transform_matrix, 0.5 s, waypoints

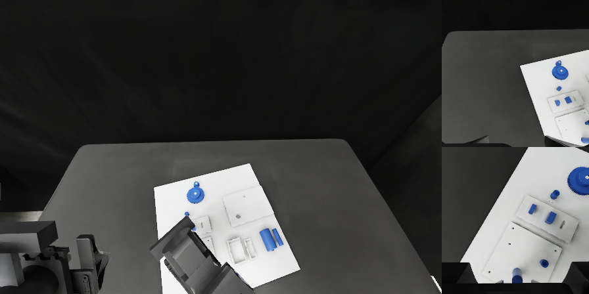R 330 44 77, 38 35 -86, 66 -75 -1, 36. L 341 243 228, 76 -2 -65, -3 -100 0, 74. Camera 269 -7 642, 63 -4 -77, -6 -100 1
right matrix: 0.641 0.664 0.384 0.330 0.566 -0.747 0.348 0.044 0.519 -0.006 -0.855 0.077; gripper: 0.036
left matrix: 0.652 -0.031 0.758 0.341 -0.023 -1.000 -0.021 0.243 0.758 -0.004 -0.652 0.228; gripper: 0.074

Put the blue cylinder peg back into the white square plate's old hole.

right matrix: 0.652 0.664 0.365 0.333 0.576 -0.748 0.331 0.046 0.493 -0.005 -0.870 0.050
left matrix: 0.652 -0.031 0.758 0.341 -0.023 -0.999 -0.021 0.243 0.758 -0.004 -0.652 0.228
